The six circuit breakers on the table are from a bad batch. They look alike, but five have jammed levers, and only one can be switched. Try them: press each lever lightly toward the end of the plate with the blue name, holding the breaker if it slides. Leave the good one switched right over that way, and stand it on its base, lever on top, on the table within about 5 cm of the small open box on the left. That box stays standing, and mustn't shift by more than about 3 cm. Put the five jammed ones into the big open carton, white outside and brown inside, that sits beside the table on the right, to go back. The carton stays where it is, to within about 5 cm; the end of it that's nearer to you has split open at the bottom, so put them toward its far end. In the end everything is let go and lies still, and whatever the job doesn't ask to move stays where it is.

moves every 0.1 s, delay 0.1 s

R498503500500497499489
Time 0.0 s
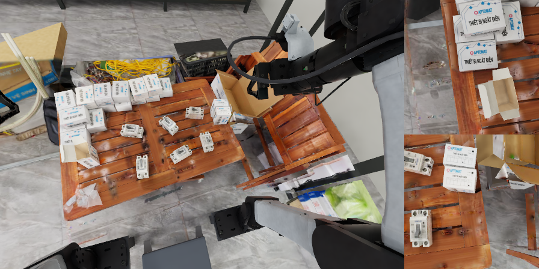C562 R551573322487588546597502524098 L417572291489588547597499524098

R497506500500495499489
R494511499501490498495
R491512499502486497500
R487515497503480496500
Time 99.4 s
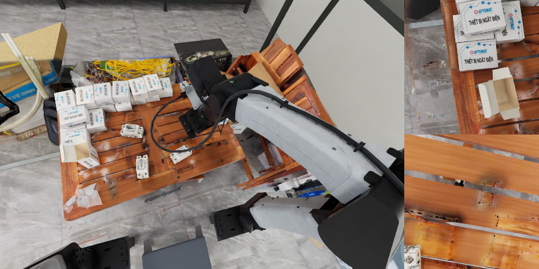C562 R513618317489594532582490557087 L417572291489588547597500524098

R498504473503504491500
R500511479503505492500
R501517482503505492500
R500521481502504492500
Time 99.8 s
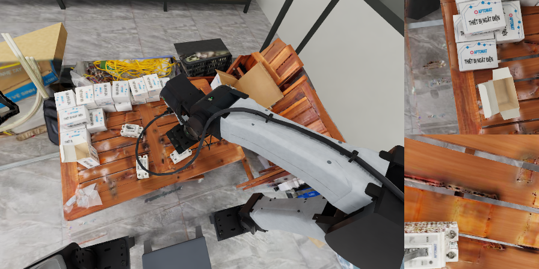C562 R507620308494595532580485558087 L417572291489588547597500524098

R501521486502504492500
R505517491502504493500
R507517497503504494500
R509517500503503495500
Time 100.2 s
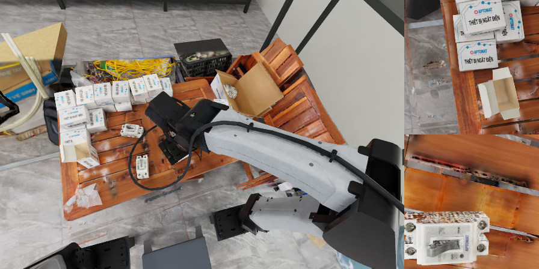C562 R504625304497595532580483557087 L417572291489588547597500524098

R510517501502503495500
R511516500501502495500
R510514500502502495500
R510514500502501495500
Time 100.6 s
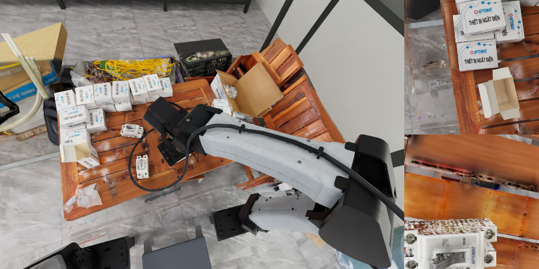C562 R503628305498595532581483556087 L417572291489588547597500524098

R510514500502501495500
R510513500501501495500
R511510499501501495500
R511508499501501495500
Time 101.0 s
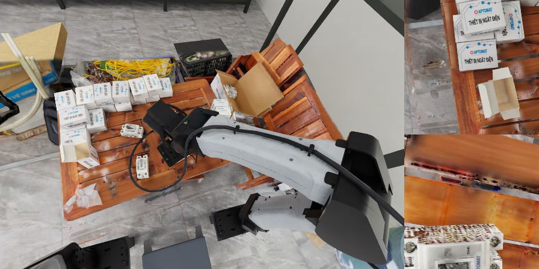C562 R503631305498595532581482556087 L417572291489588547597500524098

R511507499502501495500
R511506499502501495500
R511506499502501495500
R512506500502501495500
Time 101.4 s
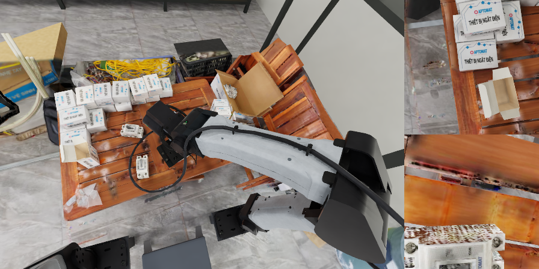C562 R503631305498595532581482556087 L417572291489588547597500524098

R512506500502501495500
R512506500501501495500
R511506500502501495500
R511506500502501495500
R511505500502501496500
R511505500502501496500
R511505500502501496500
R512505500501501495500
R512505500501501495500
R511505500502501496500
R511505500502501496500
R512505500501501495500
R512505500501501495500
R511505500501501495500
R511505500502501496500
R511504500502501496500
R511504500502501496500
R511504500502501496500
R512504500502501496500
R515505499501502496500
R518505499502502496500
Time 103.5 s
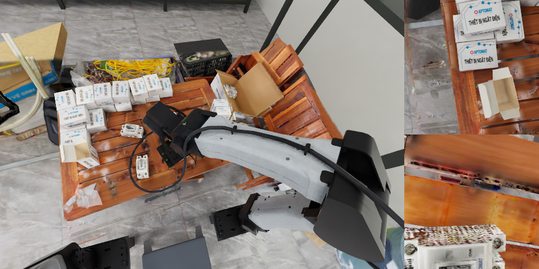C562 R503632304499595532581482556087 L417572291489588547597500524098

R518504499502502496500
R517502500502502497500
R515500501503502497500
R514499502503502497500
